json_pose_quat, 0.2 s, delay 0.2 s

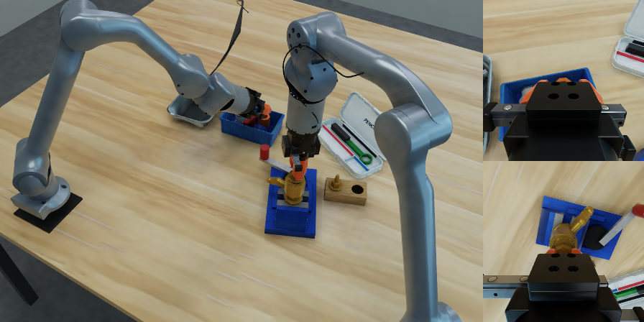R 226 -105 157, -1 0 -100, 84 55 -1, 20. L 447 78 93, 74 -13 -67, -17 -99 0, 40. Camera -380 -279 863, 61 30 -74, 45 -89 0
{"right": {"position": [0.226, -0.105, 0.157], "rotation": [0.003, -0.477, -0.879, 0.002], "gripper": 0.020}, "left": {"position": [0.447, 0.078, 0.093], "rotation": [0.034, 0.909, -0.080, 0.407], "gripper": 0.040}}

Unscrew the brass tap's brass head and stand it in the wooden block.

{"right": {"position": [0.226, -0.104, 0.158], "rotation": [0.004, -0.173, -0.985, 0.000], "gripper": 0.000}, "left": {"gripper": 0.041}}
